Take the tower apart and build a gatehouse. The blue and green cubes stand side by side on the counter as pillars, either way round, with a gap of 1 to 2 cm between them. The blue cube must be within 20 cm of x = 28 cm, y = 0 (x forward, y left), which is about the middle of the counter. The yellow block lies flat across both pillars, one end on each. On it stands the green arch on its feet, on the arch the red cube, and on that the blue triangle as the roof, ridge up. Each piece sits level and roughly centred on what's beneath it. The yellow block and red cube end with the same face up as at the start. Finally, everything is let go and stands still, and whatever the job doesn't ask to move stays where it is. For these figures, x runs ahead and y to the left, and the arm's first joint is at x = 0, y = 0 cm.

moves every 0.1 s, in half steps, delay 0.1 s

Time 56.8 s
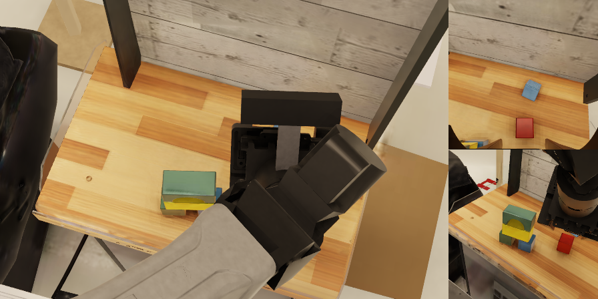C569 R514669308503571571600499497055

R500516511
R500516511
R501512509
R499508508
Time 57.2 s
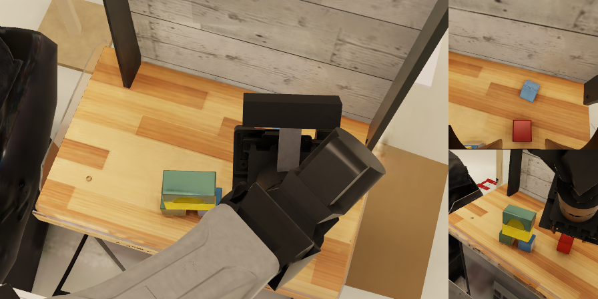C569 R515672309503570571600499497055

R498502506
R496500505
R494502504
R495502502
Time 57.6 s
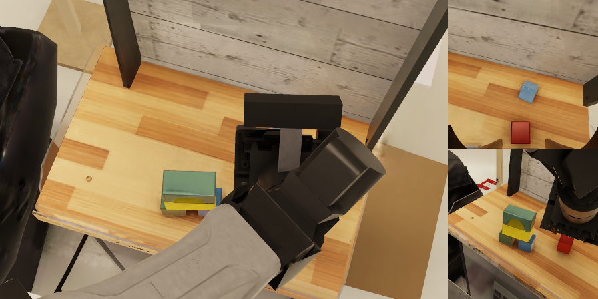C569 R515672309503570571600499497055

R495502502
hold
hold
hold
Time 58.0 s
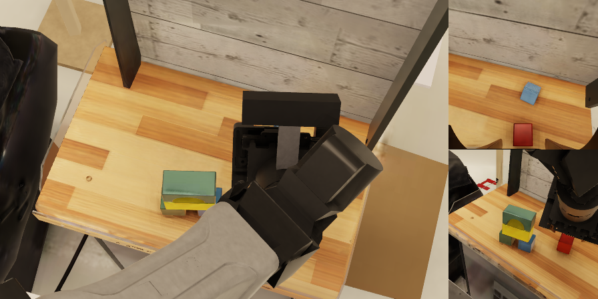C569 R514672310503570571600500497055

hold
R501516503
R500530511
R500538513
